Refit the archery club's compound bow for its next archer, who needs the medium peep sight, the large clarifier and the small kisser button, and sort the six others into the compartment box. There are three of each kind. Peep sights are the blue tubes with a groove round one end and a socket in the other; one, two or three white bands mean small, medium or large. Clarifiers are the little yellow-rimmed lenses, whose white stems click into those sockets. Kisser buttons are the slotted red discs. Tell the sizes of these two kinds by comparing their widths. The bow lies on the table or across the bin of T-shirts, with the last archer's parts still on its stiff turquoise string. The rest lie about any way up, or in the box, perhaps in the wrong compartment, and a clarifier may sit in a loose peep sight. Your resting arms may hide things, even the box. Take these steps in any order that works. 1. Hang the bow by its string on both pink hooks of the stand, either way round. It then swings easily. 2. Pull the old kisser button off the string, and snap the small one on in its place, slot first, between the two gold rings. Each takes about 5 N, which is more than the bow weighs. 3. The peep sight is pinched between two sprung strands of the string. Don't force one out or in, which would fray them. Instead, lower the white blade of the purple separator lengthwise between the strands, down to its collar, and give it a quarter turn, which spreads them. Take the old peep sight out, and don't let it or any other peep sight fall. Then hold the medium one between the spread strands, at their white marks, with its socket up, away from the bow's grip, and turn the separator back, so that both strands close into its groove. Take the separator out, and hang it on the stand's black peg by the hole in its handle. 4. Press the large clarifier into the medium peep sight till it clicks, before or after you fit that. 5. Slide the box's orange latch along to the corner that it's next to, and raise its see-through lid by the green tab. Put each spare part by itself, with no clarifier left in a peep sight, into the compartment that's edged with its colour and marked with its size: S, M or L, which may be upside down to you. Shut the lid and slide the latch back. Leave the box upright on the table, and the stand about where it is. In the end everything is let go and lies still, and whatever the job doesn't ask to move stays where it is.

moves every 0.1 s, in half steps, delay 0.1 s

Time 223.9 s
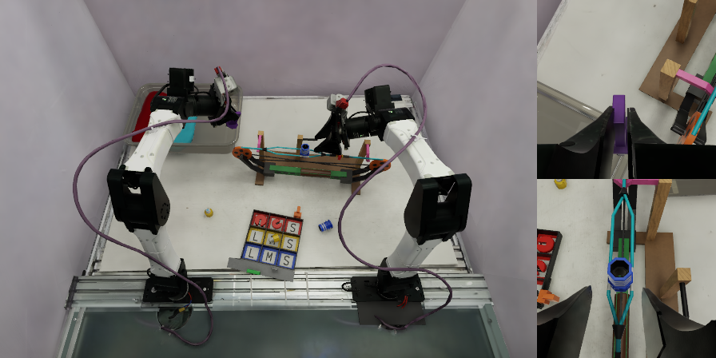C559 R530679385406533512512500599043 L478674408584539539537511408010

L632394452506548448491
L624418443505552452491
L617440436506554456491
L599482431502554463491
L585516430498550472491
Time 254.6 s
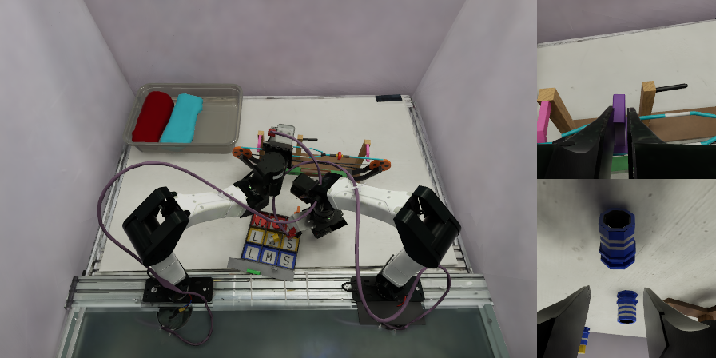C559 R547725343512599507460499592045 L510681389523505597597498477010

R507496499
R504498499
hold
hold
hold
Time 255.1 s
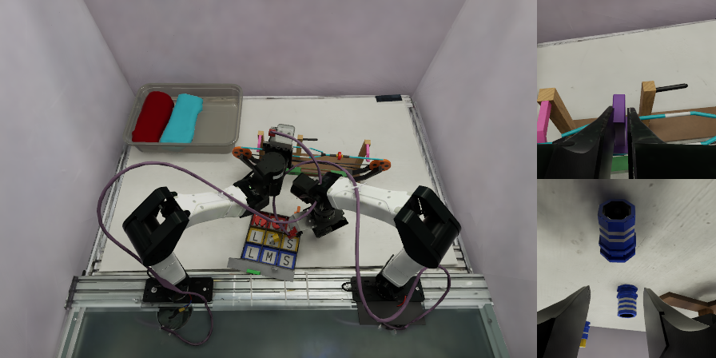C559 R548725343514599507460499592045 L510681389523505597597498477010

R490506495500502503500
R480510493
R467520487498504504500
R454530482498504504500
R447538484498504504500
R445542485501506504500
R450540487500506506500
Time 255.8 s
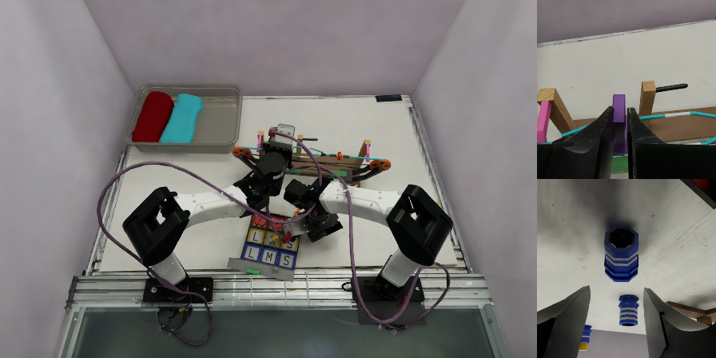C559 R543728340516599507460500592045 L510681389523505597597498477010

R452538489501504507500
R462532491500504506500
R469528493
R478522496
R482516498
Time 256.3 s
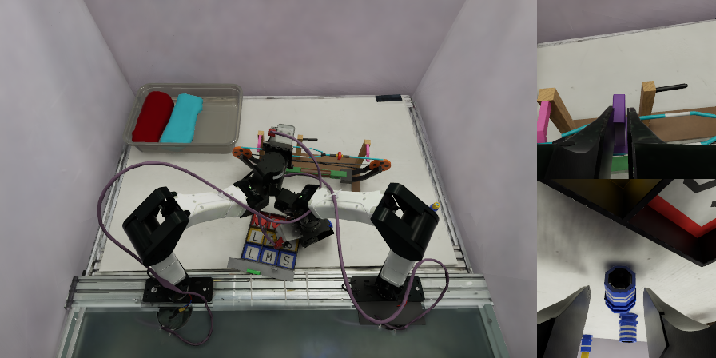C559 R538732338516598507460500592045 L510681389523505597597498477010

R485514498
R486512497
R486512497
R486512497
R489512497
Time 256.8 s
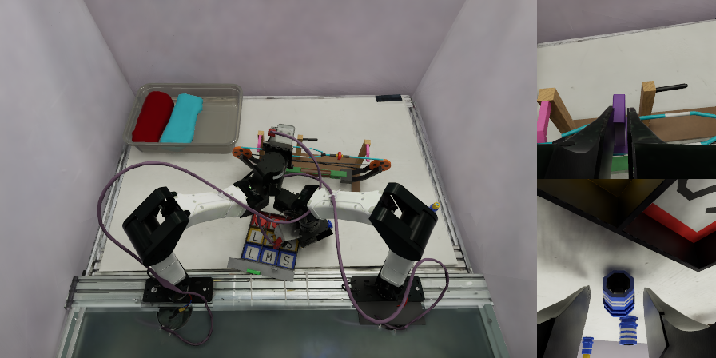C559 R537733338515599507461499592045 L510681389523505597597498477010

R492508497
R494504500
hold
hold
hold
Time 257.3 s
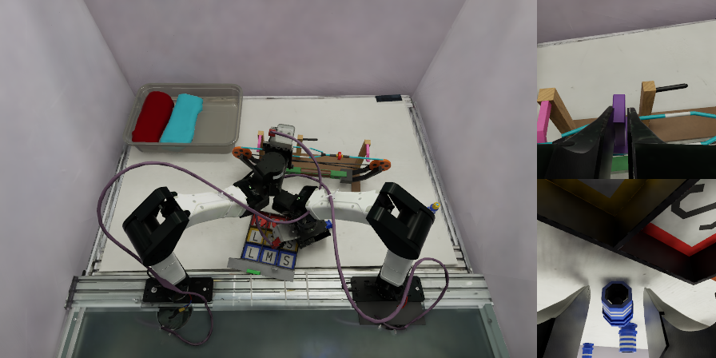C559 R536734338513599506462499592045 L510681389523505597597498477010

hold
R503498500499498499460
R503498500499498499460
R503498500499498499465
R503500500499498499477
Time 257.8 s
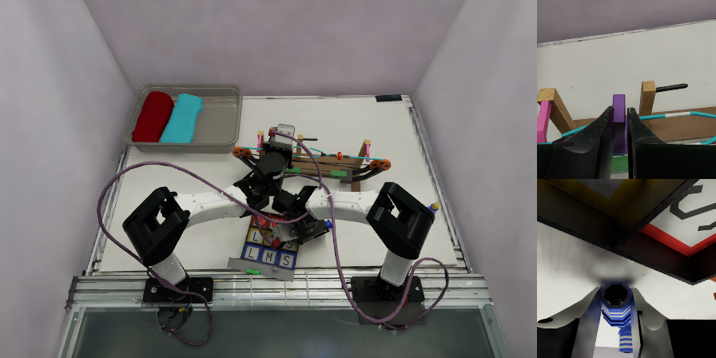C559 R536734338513599506462499592024 L510681389523505597597498477010

R503500500499498499476
R503500500499498499476
hold
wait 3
R511492503
R518486505497498500490
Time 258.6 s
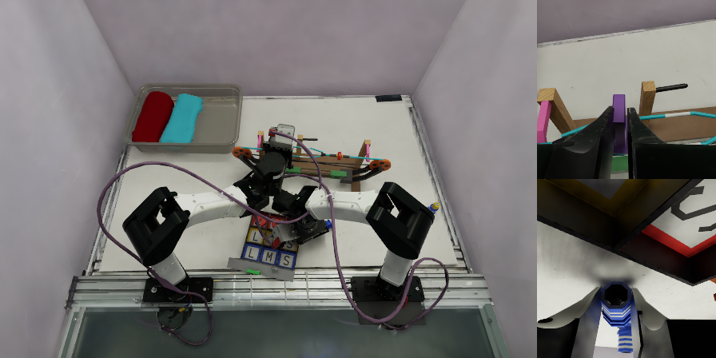C559 R536734338514599506461500592024 L510681389523505597597498477010

R529472508497498503490
R538460512498498507490
R542442513496500517490
R545432513493502525490
R541430509488504538490
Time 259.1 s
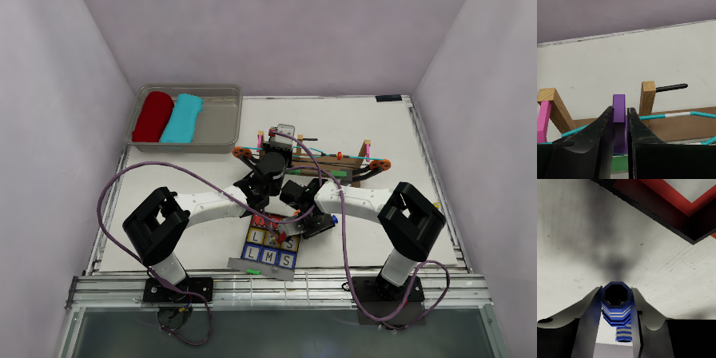C559 R541727341508600504462499592024 L510681389523505597597498477010

R534432504488504546490
R520430501486504559490
R506426500487504569490
R496422501484506577490
R483414505484506583490
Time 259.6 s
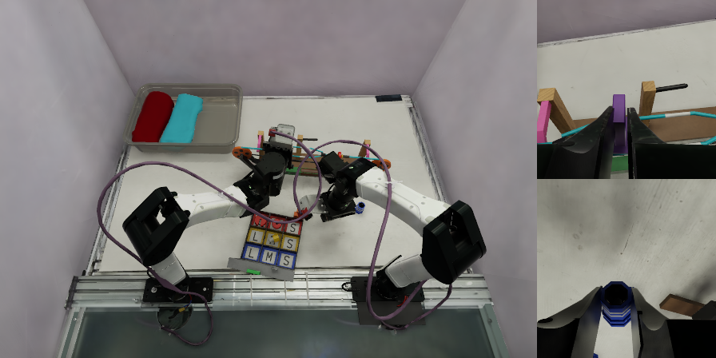C559 R549714345476597499473494596024 L510681389523505597597498477010

R468398518486508591490
R458384528490510596490
R447376540494512595490
R440378547496512590490
R433390548492512583490
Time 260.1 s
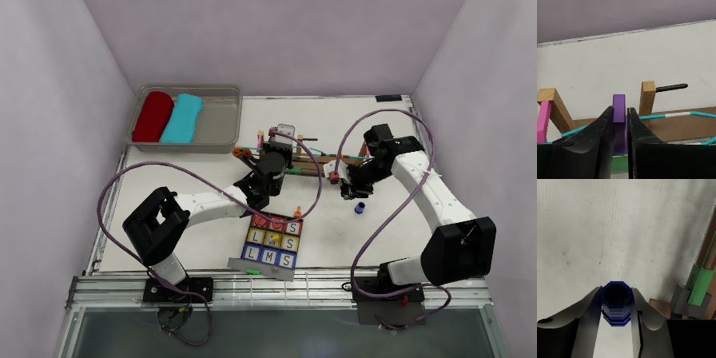C559 R548695354433574503491488599024 L510681389523505597597498477010

R431396549489512580490
R432400557491514576490
R436402564493518572490
R437412571496516566490
R436418575499512561490
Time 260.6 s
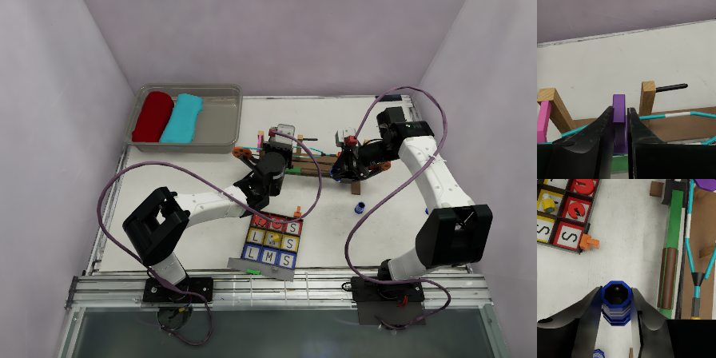C559 R539681364411545508505492600024 L510681389523505597597498477010

R439432572501506554490
R445446567499502547490
R448462556498498540490
R447474546497496535490
R450484543496496531490 L503500500500506500491
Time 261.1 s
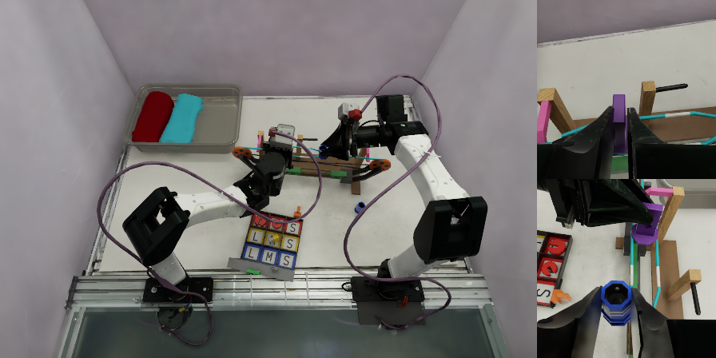C559 R531674378404524514513494599024 L510681389523505597597498477010

R453486540499496528490 L504500502501514501491
R456486541502498526490 L504500502501520501491
R459490538502498523490 L506500500501526501491
R466500528502496520490 L504500496500528500491
R474508519502496514490 L503502494500528500491
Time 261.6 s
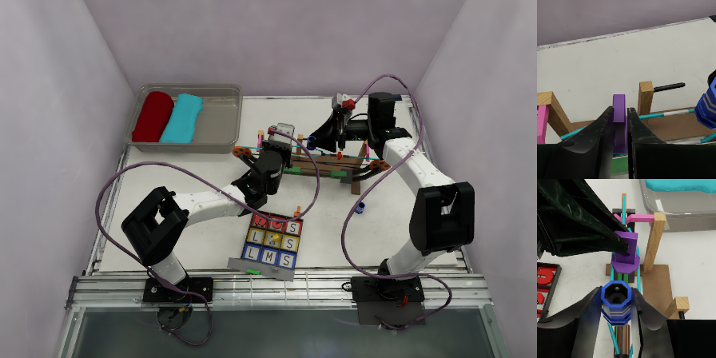C559 R525675386402513515515498599024 L510681390529505595596499471010

R483522505502496511490 L503502494501528499491
R486530497503494506490 L502502493503526500491
R489530491501494504490 L499502496501522501491
R491528490500494503490 L494502497501516501491
R492520486 L494502497500512500491
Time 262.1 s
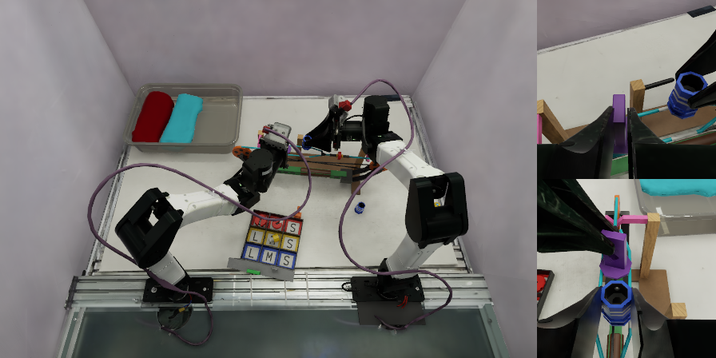C559 R524680388402510515515500599024 L511681390541504591591498459010

R492512486501496504490 L493502495500508500491
R492506488503496503490 L492502497
R492502488503496503490 L492502497
R492502488503496503490 L492502497
R492502488503496503490 L492502497
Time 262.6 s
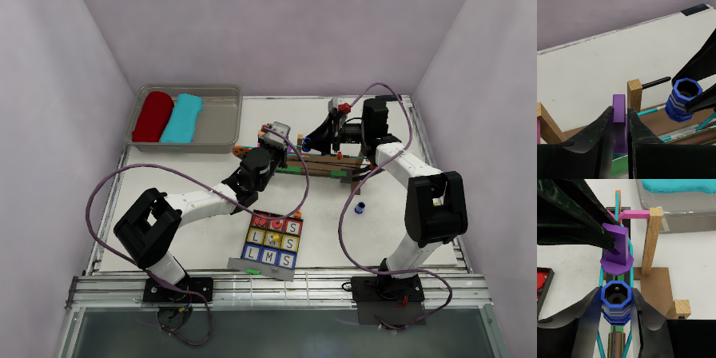C559 R523681388402510515515500599024 L511681390543504590590498457010

R493500490 L492502497
R496496493 L493502498
R499492496 L493502501
R500494497 L494502500
L496502501
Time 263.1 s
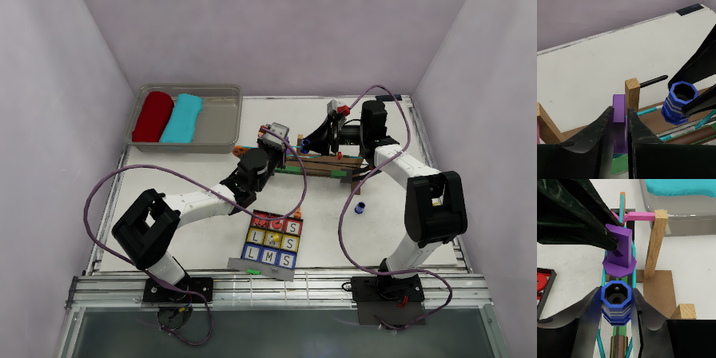C559 R522682387401509513513500599024 L510681389545504589589498455010

L496502501
L496502501
L496502501
L496502501
L496502501
L496502501
L496502501
L496502501
L496502501
L496502501
L496502501
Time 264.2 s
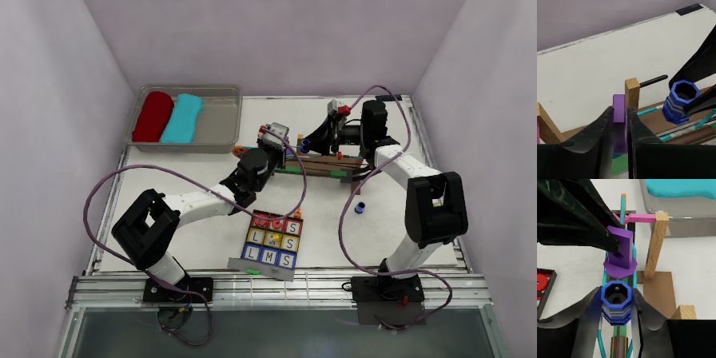C559 R522681387401508513513499599024 L510681389545504589589498455010

hold
hold
R500508500496500496490
R500514497493498493490
R500514500495498491490
R497504506499498490490
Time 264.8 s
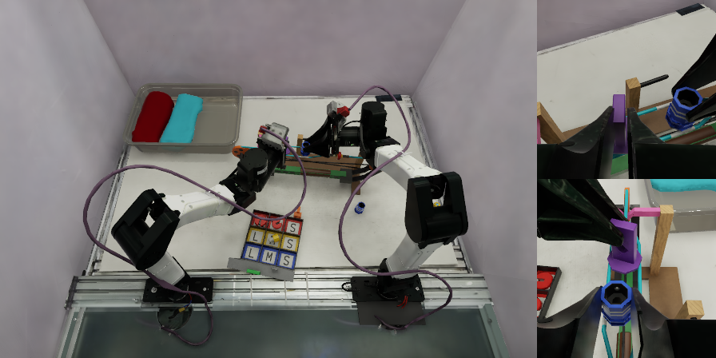C559 R523683385401511512513504599024 L510681389545504589589498455010

R495500510502498493490
R495502513503500494490
R496506517504502496490
R496508520506502497490
R498512518506502497490
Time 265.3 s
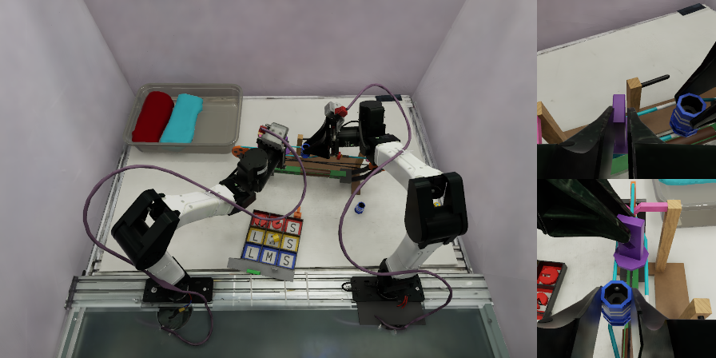C559 R522683384401513510511504599024 L510681389545504589590498455010

R498516518
R498516518
R498516518
R498516518
R498516518
R498516518
R498516518
R496516517
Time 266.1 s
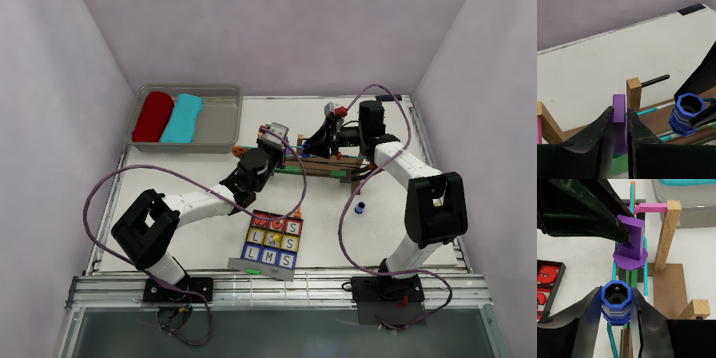C559 R522683385401513510511502599024 L510681389545504589590498455010

R498514515
R500514511
R501514507
R503514503496504498490
R503510500
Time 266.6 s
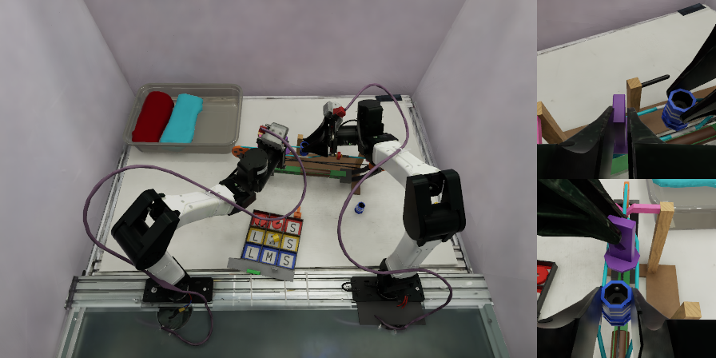C559 R522686387402514512512501599024 L510681389544504590590498456010

R502494493
R503492494
R503492494
R503488494
R500486494
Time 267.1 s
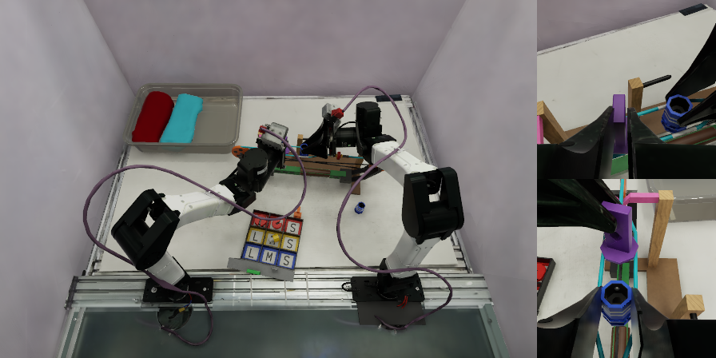C559 R522687387402515512513503599024 L510681389544504590590498456010

R500484494
R500484494
R502484496
R500486497
R499490496
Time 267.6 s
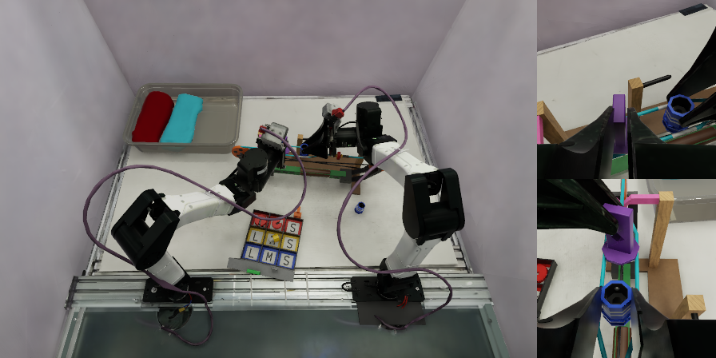C559 R522686387402514513513502599024 L510681389544504590590498456010

R497496497
hold
hold
hold
hold
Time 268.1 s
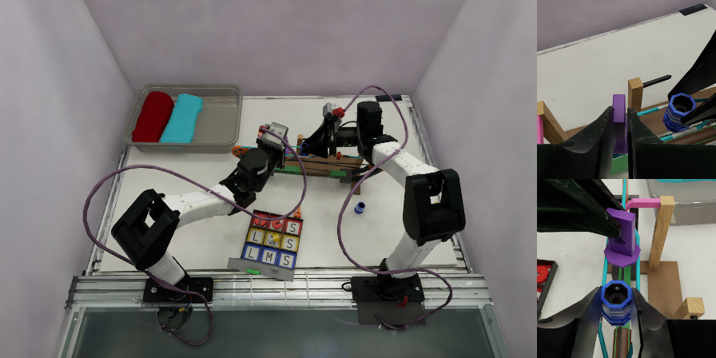C559 R522685386402514512512502599024 L510681389544504590590498456010

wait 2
R504502504
R507502507
R505502509
R503502506
R503502506
R501504507
R501504507
R501502507
R500504506
R500504506
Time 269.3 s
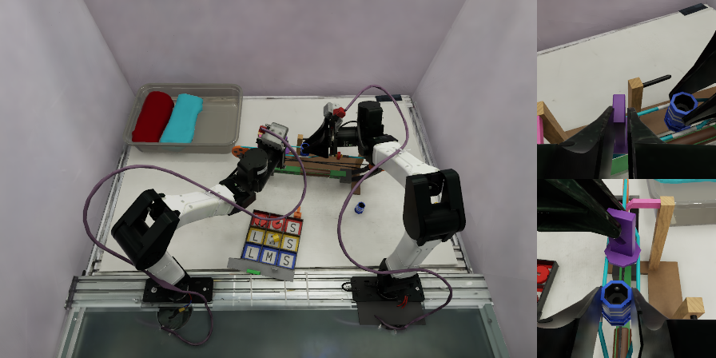C559 R522685387402513512512502599024 L510681389544504590590498456010

R501506504
R500508503
R501506501
hold
hold
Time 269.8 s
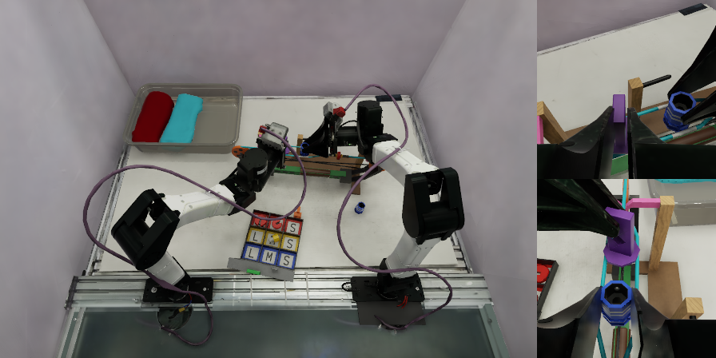C559 R522685387402514511511502599024 L510681389544504590590498456010

hold
L506500497500508500491
L509500495500514500491
L509500495500520500491
L510500493500524500491
L509498492500526500491
L510498491501528501491
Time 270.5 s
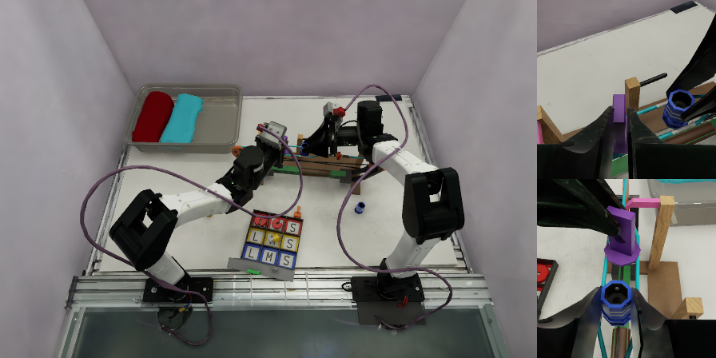C559 R522685387402514511511502599024 L510681389551504586586498449010

L510498491501528501491
L510498491501528501491
L512498489501528499491
L512498489501528499491
L512498489501528499491
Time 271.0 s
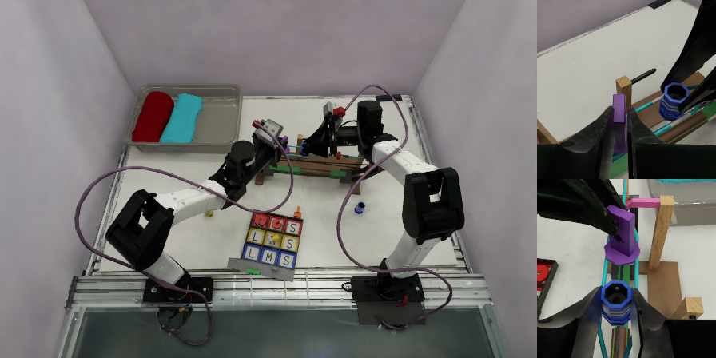C559 R522685387402514511511502599024 L510681389563505577578498437010

L512496489503526500491
L513496488503526500491
L512496489503526500491
L512496489501528499491
L510496491501528499491
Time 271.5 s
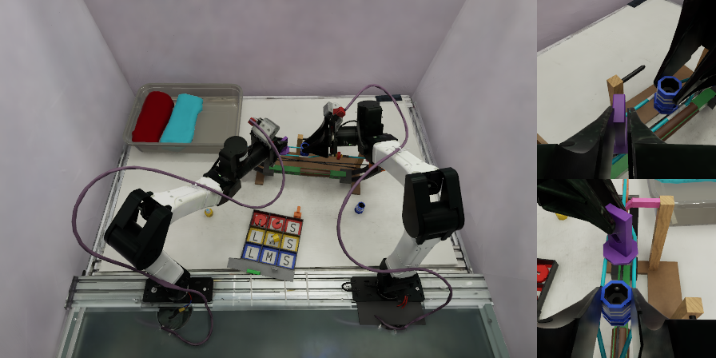C559 R522685387402514511511502599024 L509681388573505568568499427010

L512496492501528499491
L514494492501528499491
L517494492501530499491
L519494491501530499491
L519494491501532499491
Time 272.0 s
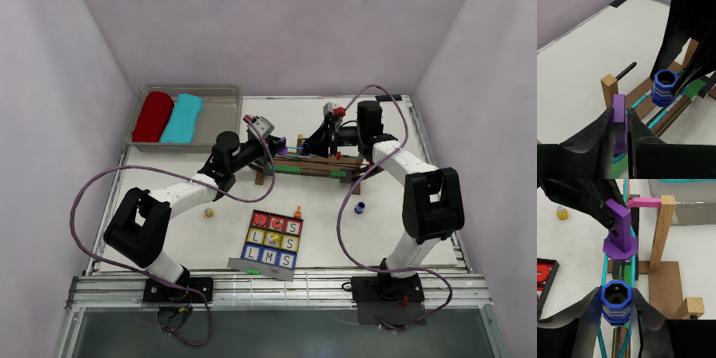C559 R522686387402514511511502599024 L508681388581505559559499419010

L520494490500532500491
L520494490500534500491
L520494490500534500491
L522492488501534499491
L520492487501534499491
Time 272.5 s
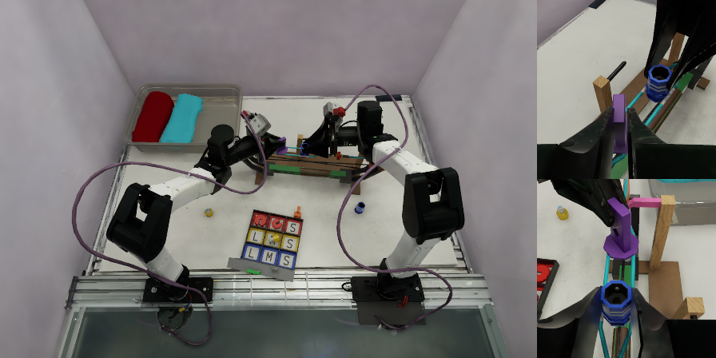C559 R522686387402514511511502599024 L508681388588505547548499412010

L520492487501534499491
L520492487500536500491
L519492485500536500491
L518492487500534500491
L518492487500532497491
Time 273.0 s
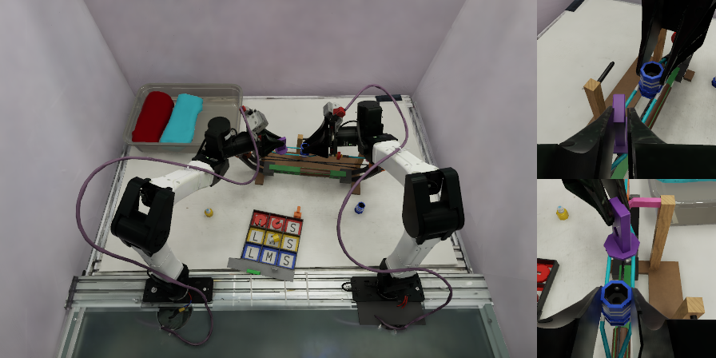C559 R522686387402514511511502599024 L508681388594506534534499406010

L518490487500532497491
L518490487500532497491
L518490487501532499491
L518488487501530499491
L518488487501530499491
